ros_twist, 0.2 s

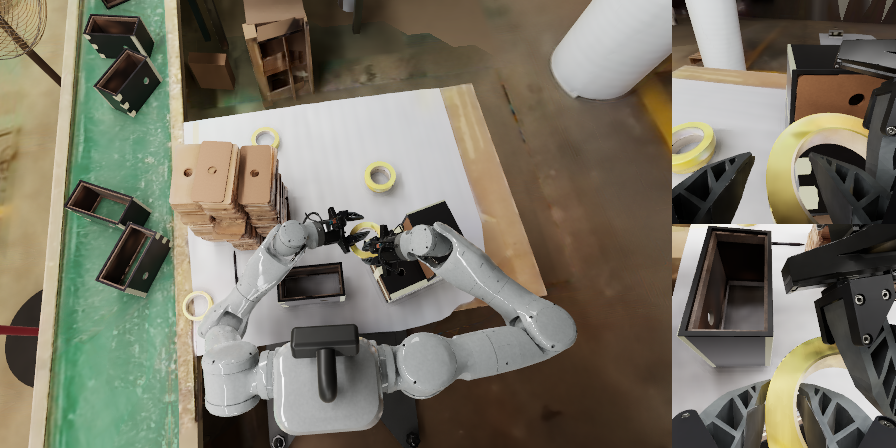R 312 -129 186, 9 61 -79, 100 -3 10, 23. L 403 -126 199, 26 -87 -42, -96 -29 0, 43. Camera 46 -18 1278, 32 -2 -95, -5 -100 0

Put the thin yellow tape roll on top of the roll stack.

right_twist: {linear: {x: -0.003, y: 0.002, z: -0.001}, angular: {x: 0.00, y: 0.00, z: 0.00}}
right_gripper: {position: 0.000}
left_twist: {linear: {x: -0.039, y: 0.110, z: 0.042}, angular: {x: -0.01, y: 0.00, z: 0.03}}
left_gripper: {position: 0.045}
